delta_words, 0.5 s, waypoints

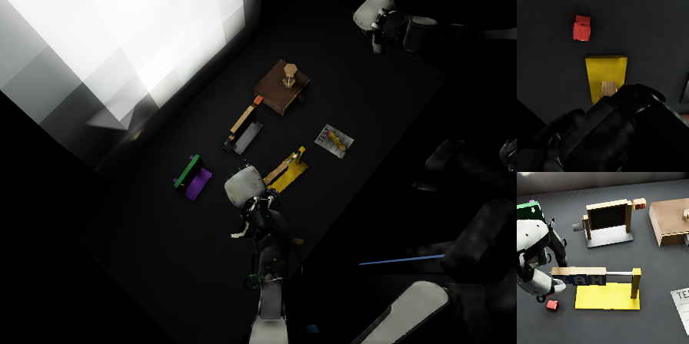R 319 820 631, -19 98 -8, -37 0 93, 30, tips -48 -100 66, -48 -44 71, -30 -74 2, -42 -74 -12, -52 -71 -29. L 15 897 230, 44 82 37, -66 0 76, 27, tips 11 -96 78, 11 -43 78, 18 -73 14, 36 -72 6, 55 -70 -2. Camera 1011, 0 96 29, 100 0 0

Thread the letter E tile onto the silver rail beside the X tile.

R right 0 tipaway 0 open 5t500500500i500500500 L right 5 up 49 near 31 tipaway 1 cw 7 tipleft 3 open 7t500501500i500499500r500500500
